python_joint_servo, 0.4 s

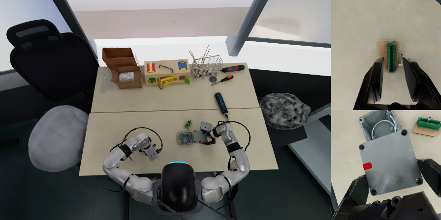R joints -52 -67 41 12 21 16 78, 285 -171 82, 1 53 -85, 100 -5 -2, 75. L joints -64 70 -71 -11 -2 -14 -77, 198 137 38, -24 -16 -96, -58 82 1, 27. Camera 26 42 1040, 41 0 -91, 0 -100 -1
right.servo_j([-0.914, -1.169, 0.713, 0.207, 0.370, 0.280, 1.369])
right.gripper.move(0.075)
left.servo_j([-1.112, 1.227, -1.233, -0.198, -0.028, -0.244, -1.338])
left.gripper.move(0.027)

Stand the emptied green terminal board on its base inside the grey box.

right.servo_j([-0.944, -1.151, 0.700, 0.515, 0.332, 0.041, 1.486])
right.gripper.move(0.034)
left.servo_j([-1.118, 1.194, -1.315, -0.136, -0.004, -0.277, -1.253])
left.gripper.move(0.029)
